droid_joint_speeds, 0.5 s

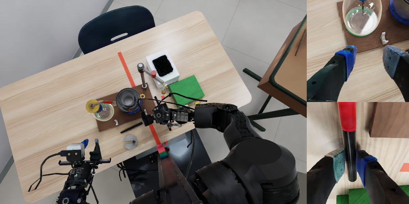R joints 28 21 -74 77 15 27 -70, 215 -84 13, 10 -13 -99, 100 1 10, 11. L joints 55 -46 -21 123 -42 -11 18, 210 221 190, 73 -28 -62, -36 -93 0, 31. Camera 144 1 770, 18 -8 -98, -41 -91 0

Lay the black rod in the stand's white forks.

[-0.05, 0.07, 0.04, 0.45, 0.15, -0.10, -0.41, 1.00, 0.00, 0.00, 0.00, 0.00, 0.00, 0.00, 0.00, 0.65]
